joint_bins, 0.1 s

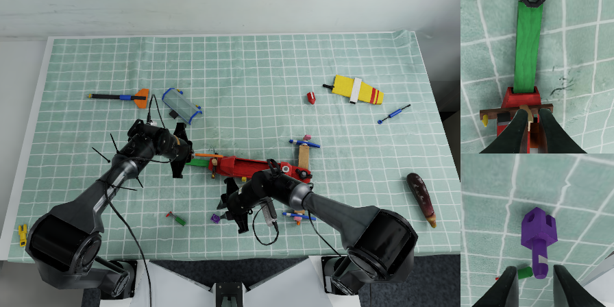R joints 47 95 -52 39 41 95, 158 14 77, -13 48 -87, -97 -26 0, 21. L joints -25 95 -66 -13 49 -103, 315 107 115, 19 -26 -94, 97 -6 22, 6. Camera 6 0 928, 36 -1 -93, -2 -100 0

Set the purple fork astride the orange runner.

130 131 129 132 124 124 55 128 128 128 128 128 128 0
